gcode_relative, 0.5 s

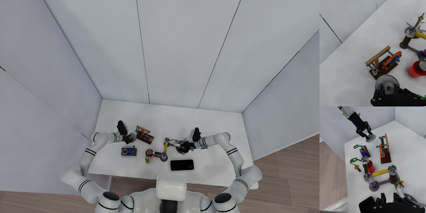R 336 -107 152, 3 63 -78, 89 -37 -27, 27. L 405 241 140, 29 -36 -89, -87 -49 -9, 30. Camera 27 21 1349, 46 1 -89, 1 -100 -1

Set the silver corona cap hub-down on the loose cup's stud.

T1 G91 G1 X16.9 Y20.2 Z21.3 A8.7 B7.6 C-5.3 S25.5
T2 G91 G1 X-19.3 Y-63.3 Z10.4 A-3.0 B-9.5 C-4.2 S0.0
